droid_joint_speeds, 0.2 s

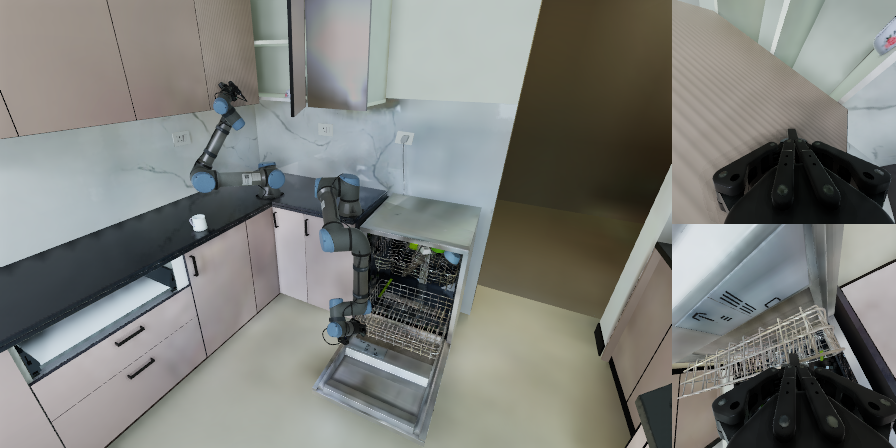R joints -234 -198 -66 -53 131 48, -280 -556 285, 83 -20 -52, 38 89 26, 1. L joints -123 -6 -119 -21 152 82, -69 478 1530, 81 53 26, 50 -41 -76, 0. Camera -1641 -1111 1652, 79 43 -43, 48 -88 0

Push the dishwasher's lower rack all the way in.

[0.06, -0.01, -0.14, 0.12, 0.06, 0.03, 0.99, 0.00, 0.00, 0.00, 0.00, 0.00, 0.00, 1.00]
